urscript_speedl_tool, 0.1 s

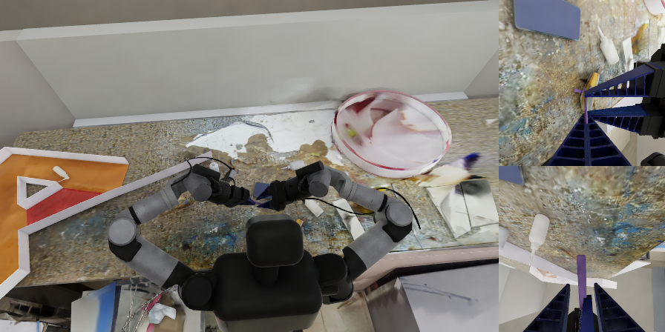R 20 1005 511, -72 69 4, 8 15 -99, 29. L -4 993 503, 69 71 15, 72 -69 -4, 2. Camera 1166, -2 82 57, 100 2 0

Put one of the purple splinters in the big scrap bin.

speedl(in_tool([0.007, -0.002, -0.121, 0.18, 0.38, 0.58]), a=5) # right
rq_move(182) # right
speedl(in_tool([0.000, 0.000, 0.000, 0.00, 0.00, 0.00]), a=5) # left
rq_move(255) # left
